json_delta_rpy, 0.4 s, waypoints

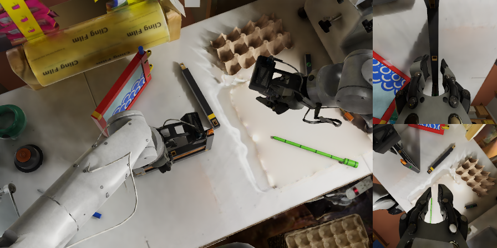R 451 -289 195, 41 49 -77, 76 -64 0, 15. L 431 -45 79, 1 -27 -96, -100 5 -2, 26. Camera 200 2 1063, 28 -12 -95, -39 -92 0

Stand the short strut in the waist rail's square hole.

{"right": {"position": {"x": 0.0, "y": -0.1, "z": -0.1}}, "left": {"position": {"x": 0.1, "y": 11.1, "z": 39.5}, "rotation": {"roll": -0.1, "pitch": -0.1, "yaw": 0.0}}}
